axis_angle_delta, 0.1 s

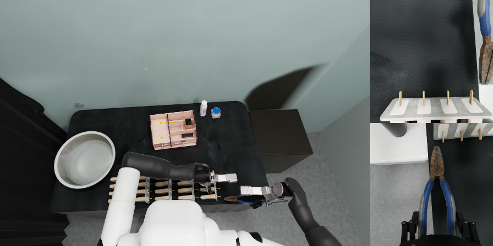R 194 -370 114, 0 28 -96, 100 -5 -1, 65. L 276 -168 42, 1 -26 -97, -100 -2 0, 62. Camera 54 -21 1227, 47 -1 -88, -2 -100 0

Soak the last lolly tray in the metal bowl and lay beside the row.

right position: 0.0 0.0 0.0; rotation: -0.72 0.45 0.52 0.1; gripper: 5.4
left position: 0.0 -0.1 -0.4; rotation: -0.27 0.69 0.67 0.1; gripper: 2.1
